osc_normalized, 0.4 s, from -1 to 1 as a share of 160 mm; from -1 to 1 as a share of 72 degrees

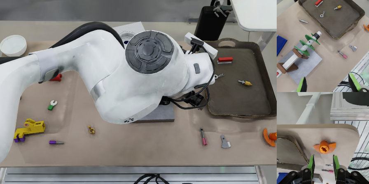R 278 -571 80, 15 48 -87, -99 7 -13, 41. L 314 -137 291, 31 -32 -90, -62 -78 6, 85. Camera -13 -7 858, 51 -2 -86, -1 -100 2

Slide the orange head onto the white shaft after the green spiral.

[0.024, 0.091, -0.168, 0.000, 0.000, 0.000, 0.05, 0.000, 0.000, 0.000, 0.000, 0.000, 0.000, -1.00]
